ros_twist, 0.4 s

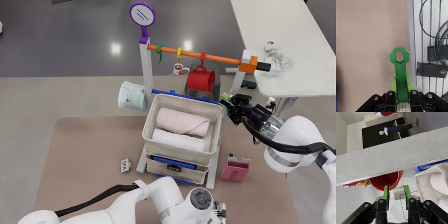R 558 -222 464, 70 71 -5, -17 9 -98, 31. L 214 -114 76, 0 -2 -100, -100 1 0, 18. Camera 3 -10 1233, 55 0 -84, -1 -100 0

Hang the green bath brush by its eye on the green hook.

right_twist: {linear: {x: 0.000, y: 0.000, z: 0.000}, angular: {x: 0.00, y: 0.00, z: 0.00}}
right_gripper: {position: 0.031}
left_twist: {linear: {x: 0.064, y: 0.016, z: 0.230}, angular: {x: -0.21, y: -0.17, z: 0.34}}
left_gripper: {position: 0.000}
